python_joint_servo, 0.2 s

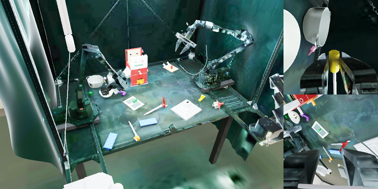R joints -45 -43 36 30 72 71, 80 -239 292, -6 59 -80, -49 -72 -50, 33. L joints -1 17 45 62 87 107, 183 252 112, 90 35 -27, 19 24 95, 15. Camera -1021 484 936, 73 -30 -62, -38 -93 0
right.servo_j([-0.782, -0.749, 0.636, 0.518, 1.253, 1.238])
right.gripper.move(0.033)
left.servo_j([-0.011, 0.290, 0.783, 1.091, 1.513, 1.871])
left.gripper.move(0.015)

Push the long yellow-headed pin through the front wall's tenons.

left.servo_j([-0.013, 0.302, 0.904, 1.274, 1.541, 1.819])
left.gripper.move(0.000)
